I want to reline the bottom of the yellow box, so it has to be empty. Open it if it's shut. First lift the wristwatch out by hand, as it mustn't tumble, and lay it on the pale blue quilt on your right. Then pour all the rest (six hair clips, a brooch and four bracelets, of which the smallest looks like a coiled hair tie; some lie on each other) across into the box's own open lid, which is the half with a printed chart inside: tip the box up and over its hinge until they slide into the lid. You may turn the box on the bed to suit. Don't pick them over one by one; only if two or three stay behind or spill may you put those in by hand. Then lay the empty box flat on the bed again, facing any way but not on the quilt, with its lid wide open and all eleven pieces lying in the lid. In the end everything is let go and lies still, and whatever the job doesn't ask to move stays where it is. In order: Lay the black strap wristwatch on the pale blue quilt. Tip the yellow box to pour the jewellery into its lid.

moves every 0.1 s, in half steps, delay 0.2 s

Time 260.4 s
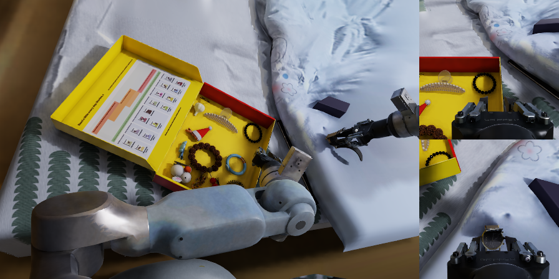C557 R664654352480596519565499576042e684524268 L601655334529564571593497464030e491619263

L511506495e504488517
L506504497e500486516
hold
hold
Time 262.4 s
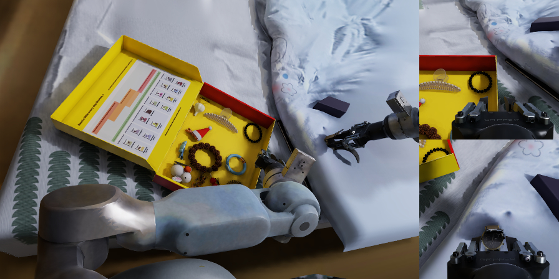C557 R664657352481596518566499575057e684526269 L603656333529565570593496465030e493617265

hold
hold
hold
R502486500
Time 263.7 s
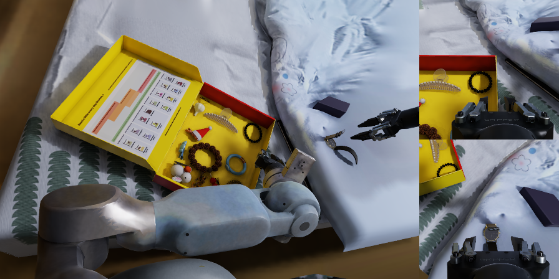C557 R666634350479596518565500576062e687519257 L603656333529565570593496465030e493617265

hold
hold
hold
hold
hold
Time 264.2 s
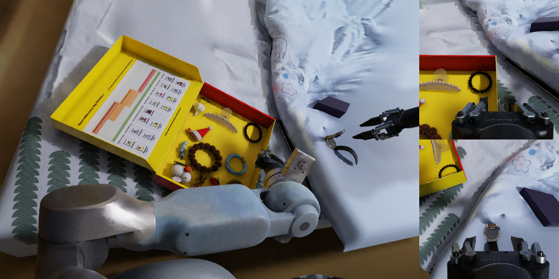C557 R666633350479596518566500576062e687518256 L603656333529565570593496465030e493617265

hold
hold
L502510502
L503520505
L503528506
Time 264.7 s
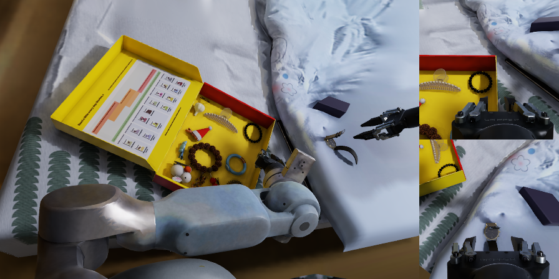C557 R666633350480596518566500575062e687518256 L603657333529565570594496465030e493617265

L505528505
L504528503
L504522501
L504518503
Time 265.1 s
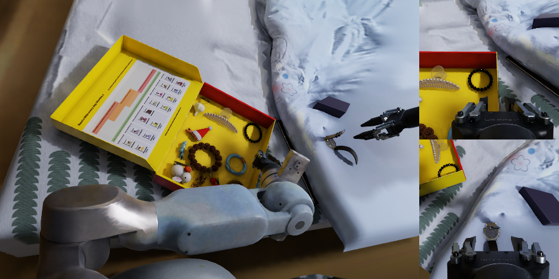C557 R666633350480596518566500575062e687518256 L604662335529565570594496465030e493617265

L506516501
L504516501
L502518500
L502514500
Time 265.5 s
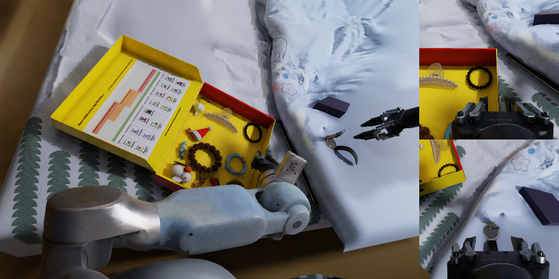C557 R666633350480596518566500575062e687518256 L605665336529565570594496465030e494618265

L502508498498502500470
L502502498500502500470
L500500498500502500482
L498500500
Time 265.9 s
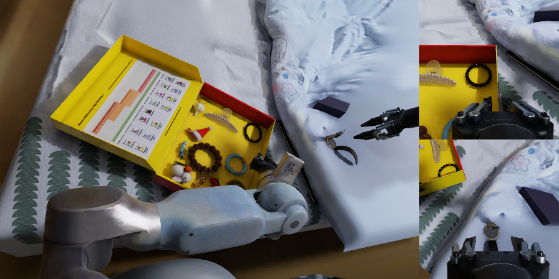C557 R666633350480596518566500575062e687518256 L605667335530565570593496464003e494618265

hold
hold
hold
hold
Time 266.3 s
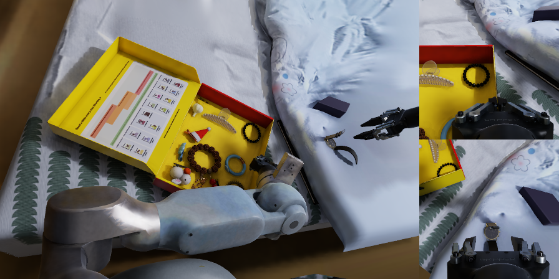C557 R666633350480596518566500575062e687518256 L605667335530565569593496464003e494618265

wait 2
L501496508500496498498
L502490516499494496498
L504478533497490492498
L508468544496486487498
L507460555496482485498
L504456561496480483498
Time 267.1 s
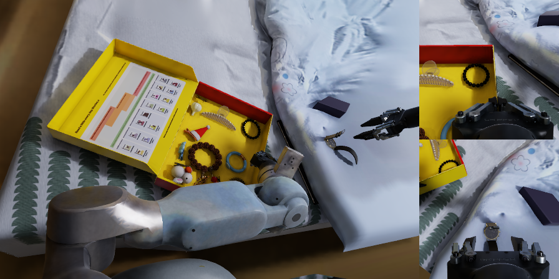C557 R666633350480596518566500575062e687518256 L605664340529566570595491470003e496617266

L502452563499480480498
L497450564500482482498e493436564
L496454560498484482498
L493450564502486482498
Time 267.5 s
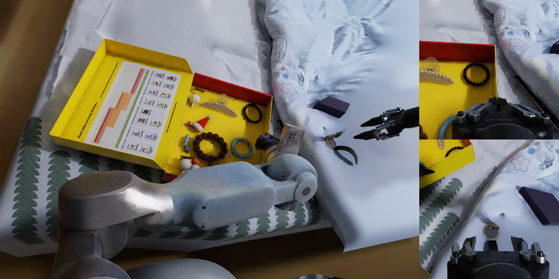C557 R666633350480596518566500575062e687518256 L605657352527565571596477485002e498612272

L494454558501484480498
L491456553499484478498e500484514
L486452557501484480498e499496504
L485456554499482478498
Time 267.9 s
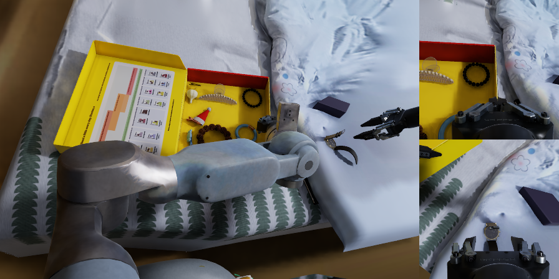C557 R666633350480596518566500575062e687518256 L603647365528561575593462496002e496605278

L482456546499484476498
L480454542502486474498
L472450528502490472498
L470446514502494470498e451500489
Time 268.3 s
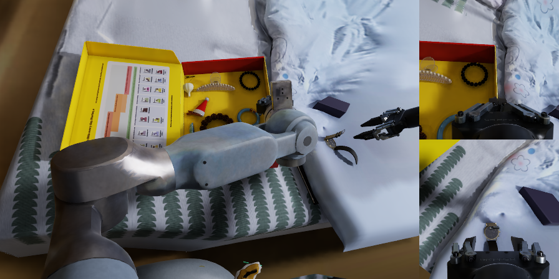C557 R666633350480596518566500575062e687518256 L598638374529556578585448506002e492605277

L467442504503498466498e438502481
L466438499505500466498
L460440497505500464498
L458446494503500464498
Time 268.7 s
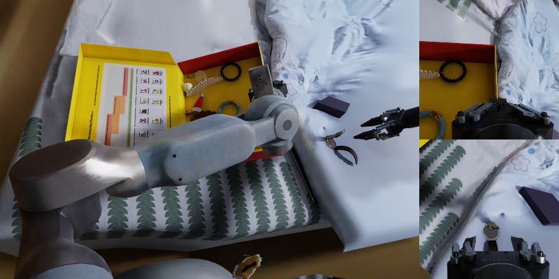C557 R666633350480596518566500575062e687518256 L590628375540547579571429506002e482607272

L450450495503498464498
L448452495503498464498
L444458494503500466498
L442460494503500466498
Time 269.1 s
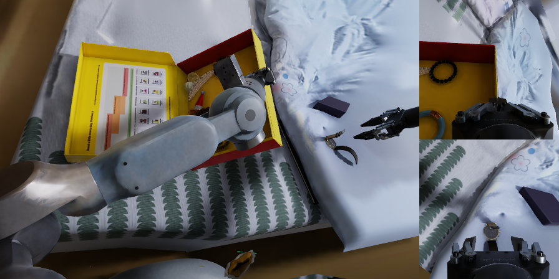C557 R666633350480596518566500575062e687518256 L581619375549536580553416505002e471610263

L440464496505498464498
L440470494505498464498
L441478492503500466498
L438480496502500468498
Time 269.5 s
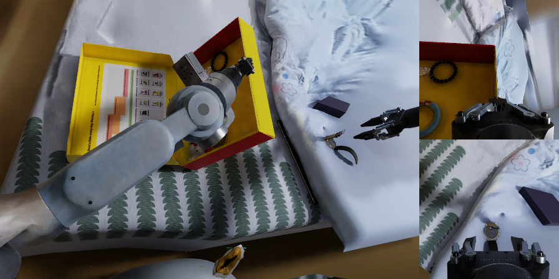C557 R666633350480596518566500575062e687518256 L567613373557519580528404502002e462614250

L438484498502498468498
L438490498502498470498
L444496496502498472498
L446496499502498474498e502518456
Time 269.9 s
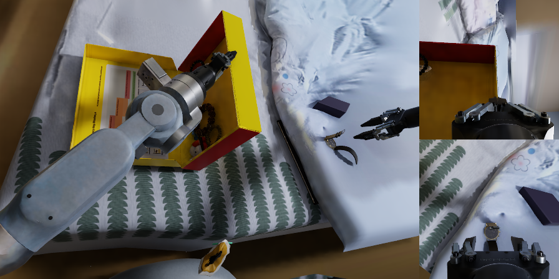C557 R666633350480596518566500575062e687518256 L555610372559505580507400501002e457616239

L452498499501500476498e505518462
L453498502501498476498
L458496500501498480498
L464496499502498482498
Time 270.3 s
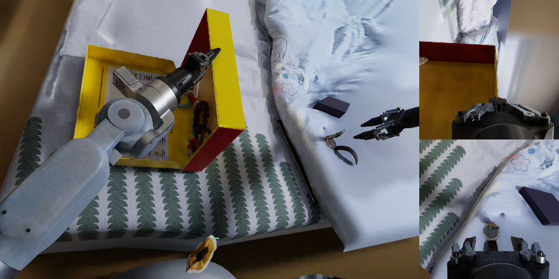C557 R666633350480596518566500575062e687518256 L547610372560496580493400500002e456618233

L464496499502498482498
L464498499500498482498
L466498499500498482498
L466498499502498482498
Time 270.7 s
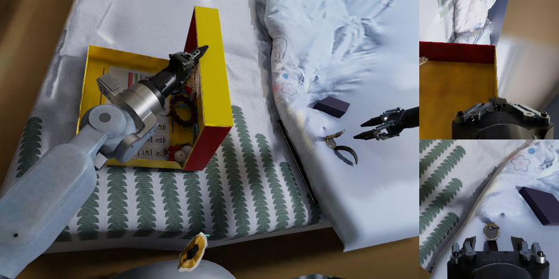C557 R666633350480596518566500575062e687518256 L540611371558488580481402499002e456619229

L468498500502500484498
L466498501500500484498
L464492501502498484498
L464490501502498482498
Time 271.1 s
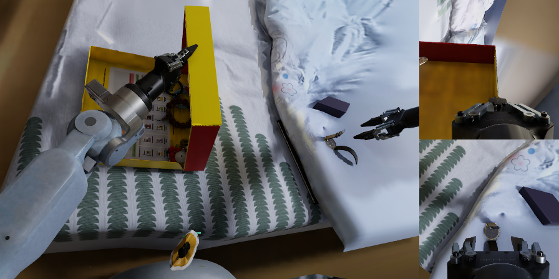C557 R666633350480596518566500575062e687518256 L534611370557482580471404499002e456619226

L464480499501498480498e508508487
L460468499503498480498e508508487
L460458499503498478498
L458452500503498476498
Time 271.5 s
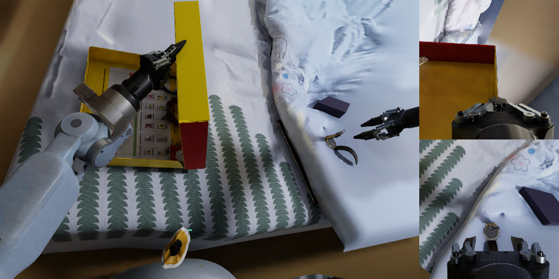C557 R666633350480596518566500575062e687518256 L526608370554474580458409498002e456620224

L460450499503500476498
L458452496503498476498
L460454497503498478498
L462456497503500478498
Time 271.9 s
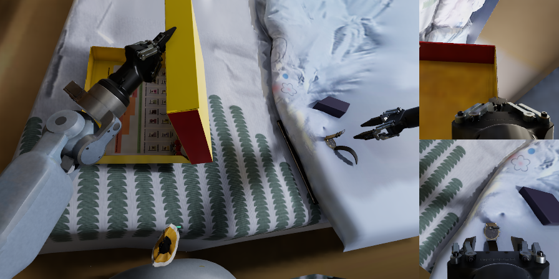C557 R666633350480596518566500575062e687518256 L518600370549465580445417497002e457621222

L462454497505500476498e521516491
L462458497503498476498e530522490
L464466499503498478498
L468466496503498480498
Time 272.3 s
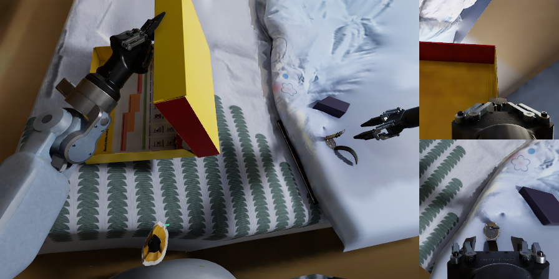C557 R666633350480596518566500575062e687518256 L511593369543457579434425496002e458622221

L476474499502498484498
L484480498504500488498e525516495
L490484499503500492498e523514497
L492492501
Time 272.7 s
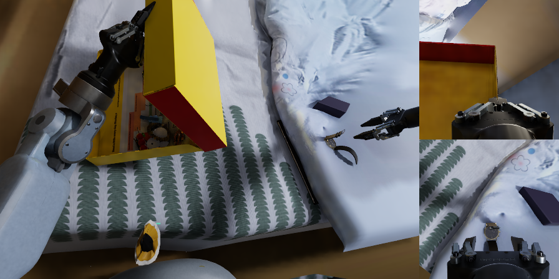C557 R666633350480596518566500575062e687518256 L508590368540453579428431495002e461624220

L496494501
L498496500
L498496500
L498496500
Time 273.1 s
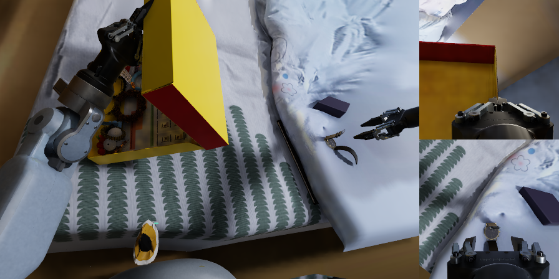C557 R666633350480596518566500575062e687518256 L507589369539453579427431495002e463625220

L498496500
L498496500
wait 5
L508498501499500504498
L516496502499502510498
L538490505499504520498
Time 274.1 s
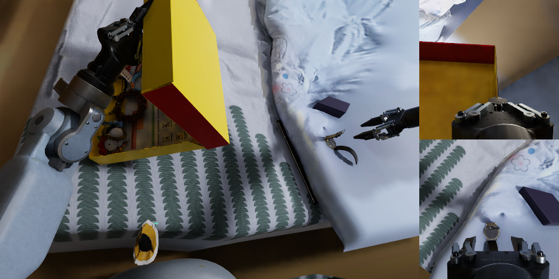C557 R666633350480596518566500575062e687518256 L508589369539453579428431495002e462625220

L551484509498506530498e500498516
L563480509499508534498e501498522
L561476508501506534498
L568484507501506534498
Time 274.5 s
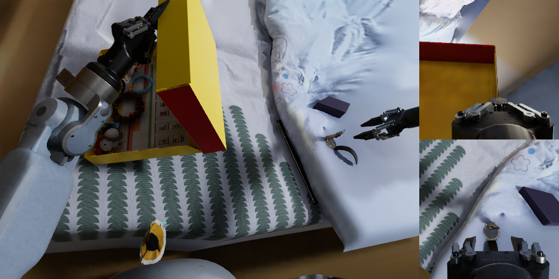C557 R666633350480596518566500575062e687518256 L517588370550462578441419499002e461624223

L572488504501508534498
L574494502499508534498
L570494503501506534498e505494535
L571498500504506533498e510498534
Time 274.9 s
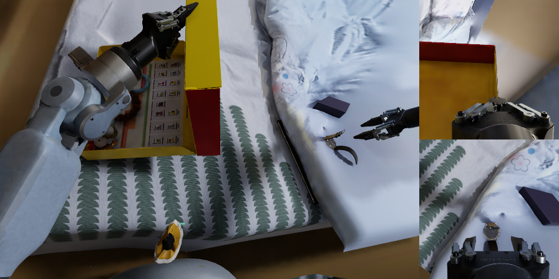C557 R666633350480596518566500575062e687518256 L531586371561477576463407502002e460622229

L569500499502506531498
L571506498502506533498
L571510498504506533498
L569514495504506531498
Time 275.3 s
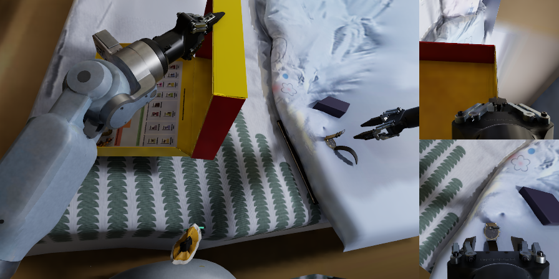C557 R666633350480596518566500575062e687518256 L548588371568493573489401502002e461620237

L568516493504506531498
L568522493504506531498
L566524493504506531498e521496537
L564528491502506531498e523496535
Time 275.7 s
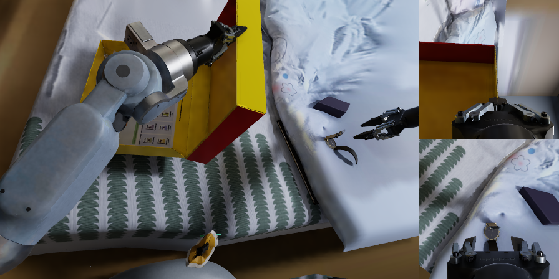C557 R666633350480596518566500575062e687518256 L561593370571508570511401500002e463618244

L562528488504506531498
L558532490506506531498
L556536489504506531498
L554540489504504529498
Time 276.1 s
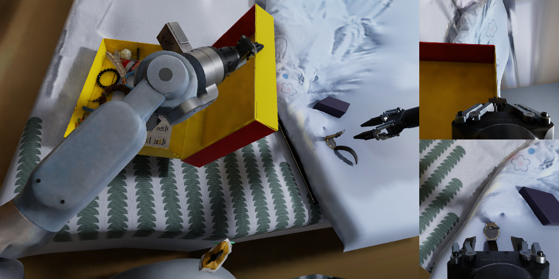C557 R666633350480596518566500575062e687518256 L574600367571522567532405497002e467616251

L552542489506504529498
L548548486506506531498
L544550488506504531498
L542552488506504531498
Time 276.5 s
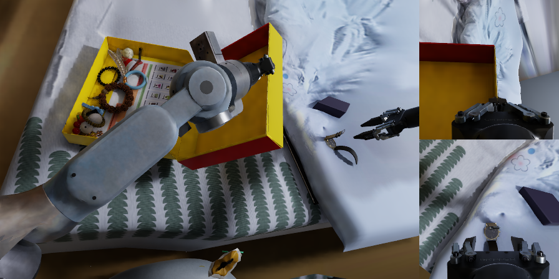C557 R666633350480596518566500575062e687518256 L584608364569532565548413492002e470615257

L542554486504504529498
L536556487506504531498
L534560486508506531498
L530562488508506531498
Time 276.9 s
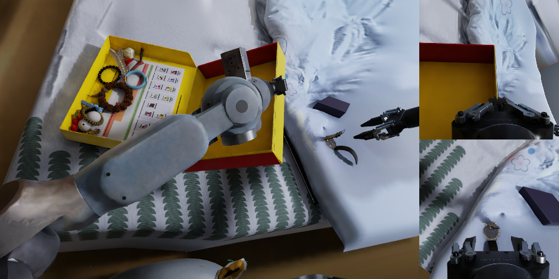C557 R666633350480596518566500575062e687518256 L594620360562545564567427486002e476613263

L526564487506504531498
L522564487508504531498
L520566487508504531498e518482529
L516570488508504533498e518480529
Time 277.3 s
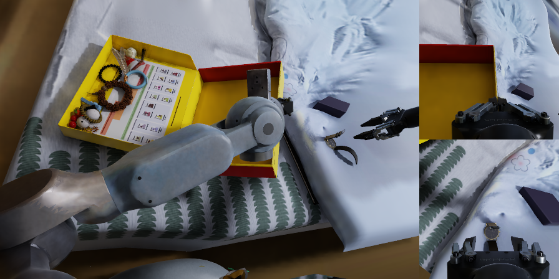C557 R666633350480596518566500575062e687518256 L601632356555554564580443480003e481612267

L509568491512504534498
L505570491512504534498
L503570490510504534497
L498544498505502521497
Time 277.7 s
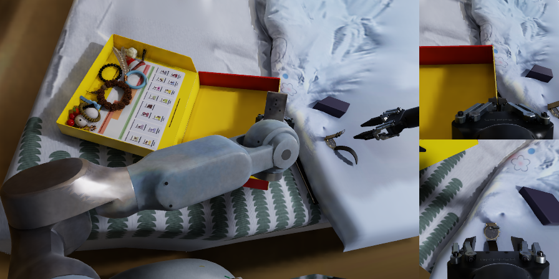C557 R666633350480596518566500575062e687518256 L605646352545561566589463474003e486610271

L492540501505500519497
L492546503507500523497
L494546499507500523497
L491526505504498513497
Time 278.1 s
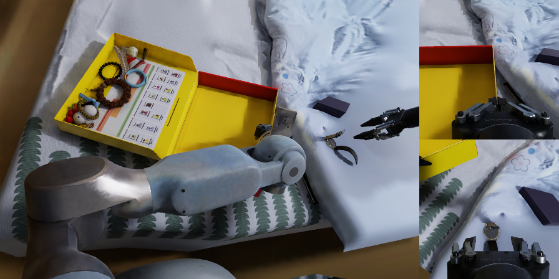C557 R666633350480596518566500575062e687518256 L606654350538564567593476471003e490610273

L489522507505498511497
L489526509504498513497e509492509
L491526507504498513497e511492512
L489520509505498511497
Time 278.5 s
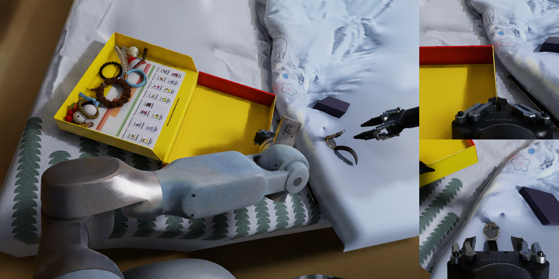C557 R666633350480596518566500575062e687518256 L606658350534565568594482470003e493610273

L489518509505498511497
L487514508503498508497
L487514508503498506497
L487516508505498509498
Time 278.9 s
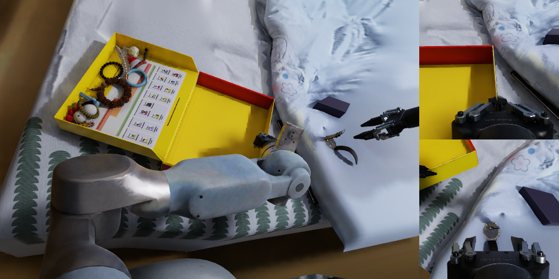C557 R666633350480596518566500575062e687518256 L607660350531565569594486470003e495609275

L489516509505498509497
L489508509503498506498
L489504509
L489502509
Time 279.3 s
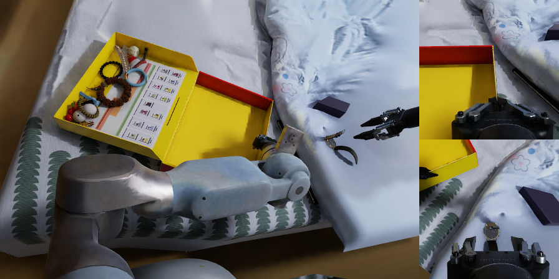C557 R666633350480596518566500575062e687518256 L606662350530566570595490469003e496609275

L489502507
L489502507
L491502507
L493500505
L495500503
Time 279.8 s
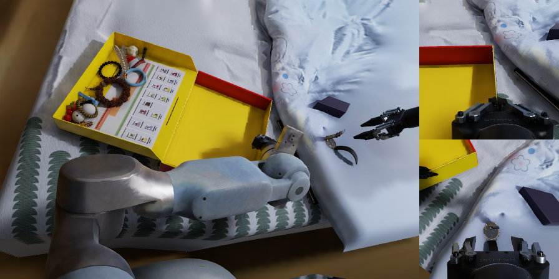C557 R666633350480596518566500575062e687518256 L605663350528565570595491470003e496609275

hold
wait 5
L500500500500500500527
L500500500500500500527
L503502496498500498520
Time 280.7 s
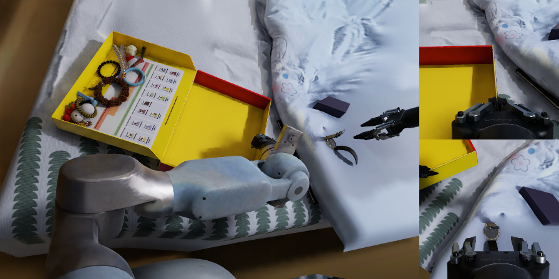C557 R666633350480596518566500575062e687518256 L605662351528565571595492470008e496609275

L503504496498500498506
L503504496
L503502496
L503502496
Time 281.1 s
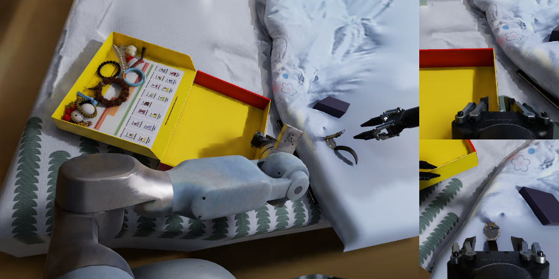C557 R666633350480596518566500575062e687518256 L605662351528565571595492470029e496609275

L501492496
L501482494
L497458494
L493438493
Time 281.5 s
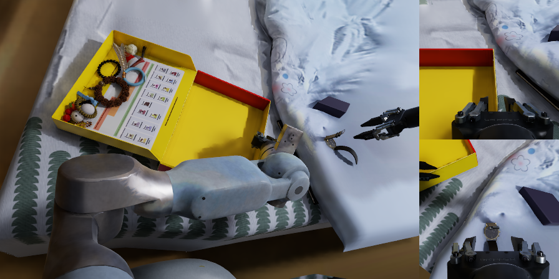C557 R666633350480596518566500575062e687518256 L605661350528565570595491470029e496608275

L491412495
L487402492
L486402496
L486412498
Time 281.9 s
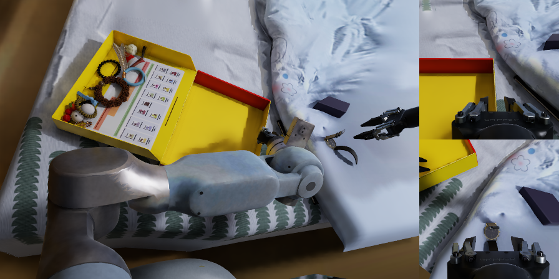C557 R666633350480596518566500575062e687518256 L602647348528566570595491471029e494606277

L488436500
L492456501
L496480499e494476517
L498490502e496480516
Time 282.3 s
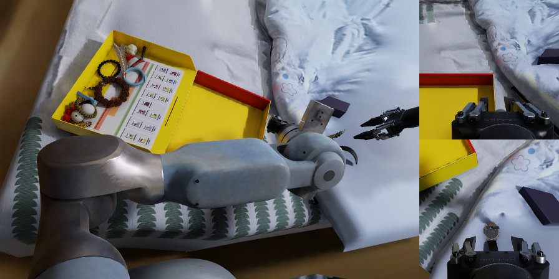C557 R666633350480596518566500575062e687518256 L600634347528565570595491470029e492603279

L497496504
hold
hold
hold
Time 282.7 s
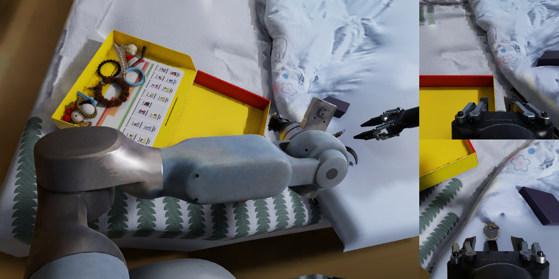C557 R666633350480596518566500575062e687518256 L600633348528565570595491470029e491600281

hold
hold
hold
hold
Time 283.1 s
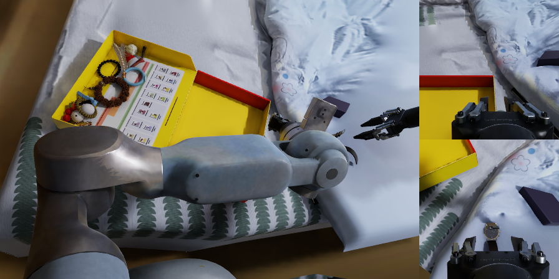C557 R666633350480596518566500575062e687518256 L600633348528565570595491470029e491600281

hold
hold
hold
hold
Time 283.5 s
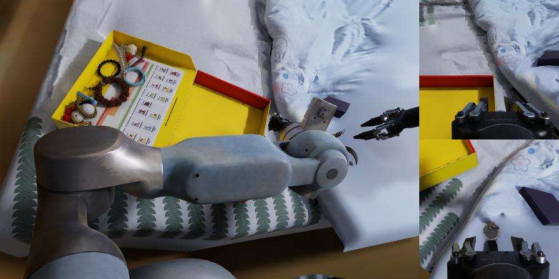C557 R666633350480596518566500575062e687518256 L600633348528565570595491470029e491600281

hold
hold
hold
hold
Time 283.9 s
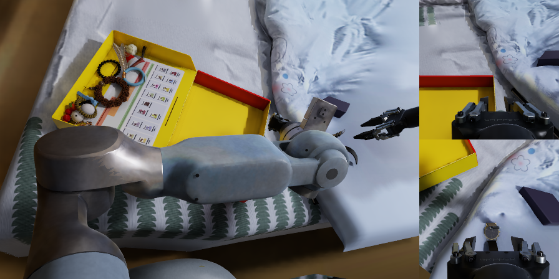C557 R666633350480596518566500575062e687518256 L600633348528565570595491470029e491600281

done
